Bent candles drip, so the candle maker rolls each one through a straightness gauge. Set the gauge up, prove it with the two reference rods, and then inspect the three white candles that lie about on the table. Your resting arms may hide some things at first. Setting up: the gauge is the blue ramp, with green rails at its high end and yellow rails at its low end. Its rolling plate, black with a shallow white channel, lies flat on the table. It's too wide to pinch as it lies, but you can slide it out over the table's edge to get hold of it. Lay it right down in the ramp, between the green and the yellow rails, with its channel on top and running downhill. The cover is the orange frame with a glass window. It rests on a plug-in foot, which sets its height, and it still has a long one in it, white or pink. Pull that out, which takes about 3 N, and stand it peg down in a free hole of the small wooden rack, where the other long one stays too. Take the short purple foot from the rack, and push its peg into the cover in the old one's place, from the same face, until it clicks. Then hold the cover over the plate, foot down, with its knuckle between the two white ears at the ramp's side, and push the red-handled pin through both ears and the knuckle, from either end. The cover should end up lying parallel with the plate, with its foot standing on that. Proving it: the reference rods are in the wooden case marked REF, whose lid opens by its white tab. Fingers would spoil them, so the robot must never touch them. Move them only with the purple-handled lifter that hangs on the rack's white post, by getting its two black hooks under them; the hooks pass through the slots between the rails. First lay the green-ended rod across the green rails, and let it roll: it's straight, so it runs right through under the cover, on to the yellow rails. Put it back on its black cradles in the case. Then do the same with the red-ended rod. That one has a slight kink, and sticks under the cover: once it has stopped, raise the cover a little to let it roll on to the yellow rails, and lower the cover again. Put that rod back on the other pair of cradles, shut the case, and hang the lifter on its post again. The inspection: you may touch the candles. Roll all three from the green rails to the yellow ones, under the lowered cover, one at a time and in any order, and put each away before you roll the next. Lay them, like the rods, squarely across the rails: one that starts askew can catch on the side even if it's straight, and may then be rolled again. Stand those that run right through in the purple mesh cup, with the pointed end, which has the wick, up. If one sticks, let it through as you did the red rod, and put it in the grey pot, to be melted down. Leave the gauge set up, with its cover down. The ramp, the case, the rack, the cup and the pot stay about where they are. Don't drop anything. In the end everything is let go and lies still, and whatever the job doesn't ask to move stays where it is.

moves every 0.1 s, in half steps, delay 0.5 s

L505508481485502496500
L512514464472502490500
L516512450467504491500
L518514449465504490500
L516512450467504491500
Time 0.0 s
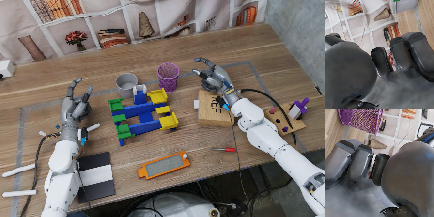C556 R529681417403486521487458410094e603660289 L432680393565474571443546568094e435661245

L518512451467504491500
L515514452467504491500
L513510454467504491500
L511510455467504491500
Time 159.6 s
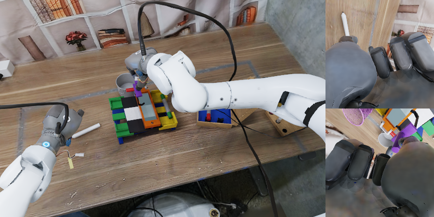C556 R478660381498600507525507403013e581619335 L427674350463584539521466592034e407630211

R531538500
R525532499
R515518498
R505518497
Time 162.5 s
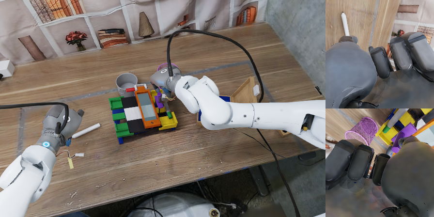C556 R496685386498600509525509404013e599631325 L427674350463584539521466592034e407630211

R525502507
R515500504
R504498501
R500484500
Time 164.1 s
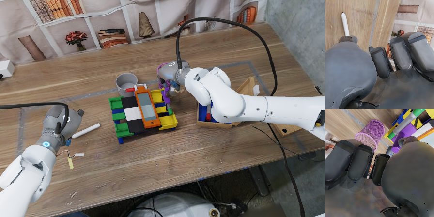C556 R502679388498600508526508404013e605627325 L427674350463584539521466592034e407630211

hold
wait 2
R508470502500502500490
R513442504
R535452510502508501490
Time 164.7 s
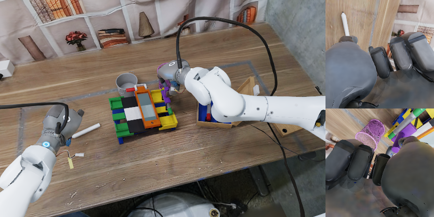C556 R502678388498600508526508404013e605626325 L427674350463584539521466592034e407630211

R560478509502514501490
R562502501500512500490
R561508498500512500490
R567512498498514499490
R566512500498514499490
R566512502500514500490
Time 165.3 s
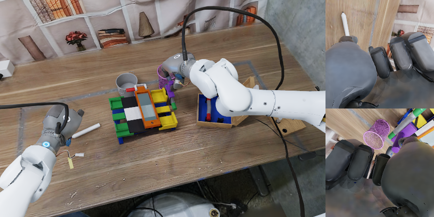C556 R508671389499600508521508403013e608623325 L427674350463584539521466592034e407630211

R568512501500514500490
R565514498500514500490
R565512499500514500490
R569514499500514500490
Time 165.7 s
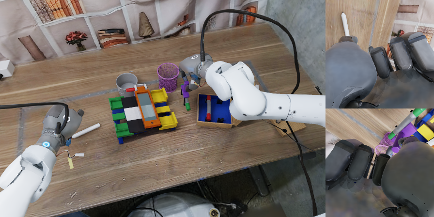C556 R521672389500600508512508401013e616622320 L427674350463584539521466592034e407630211

R566512500500514500490e531500465
R565514499498514499490e528502466
R559514498498512499490
R554512501500510500490
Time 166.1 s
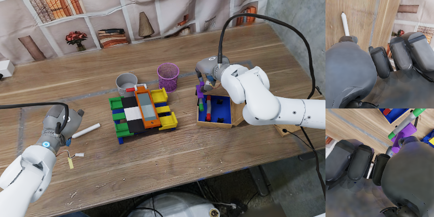C556 R533673390500600508503508400013e622620316 L427674350463584539521466592034e407630211

R542510499500508500490
R523506498
R509514498e501518488
R504520499e499526487
